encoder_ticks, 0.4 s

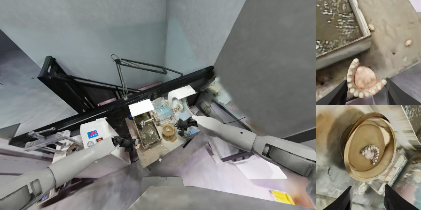R joints -42 -46 80 85 40 23 30, 537 -116 143, 16 52 -84, 35 77 54, 39. L joints 16 58 -62 -89 10 2 40, 381 244 77, 2 -57 -82, -100 -3 0, 47. Torso joints -108. Base. Camera 159 59 935, 63 -1 -78, 0 -100 1
1566,1522,2954,3013,2505,2308,2386,39,2235,2713,1340,1038,2163,2074,2506,47,-108,0,0,2048

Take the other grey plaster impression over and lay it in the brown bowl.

1572,1497,2954,3039,2543,2352,2314,40,2228,2752,1368,954,2209,2106,2488,3,-108,0,0,2048
